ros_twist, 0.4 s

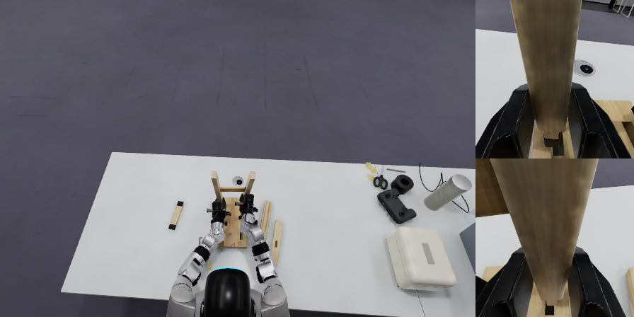R 466 -58 118, 93 5 -37, 0 -99 -13, 22. L 462 52 85, 98 -3 -22, 0 -99 11, 21. Camera -97 -5 1207, 57 -1 -82, 2 -100 3

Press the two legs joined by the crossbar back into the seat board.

right_twist: {linear: {x: 0.000, y: -0.001, z: 0.002}, angular: {x: -0.01, y: -0.02, z: 0.01}}
right_gripper: {position: 0.000}
left_twist: {linear: {x: 0.001, y: 0.002, z: 0.001}, angular: {x: 0.00, y: -0.02, z: 0.00}}
left_gripper: {position: 0.000}
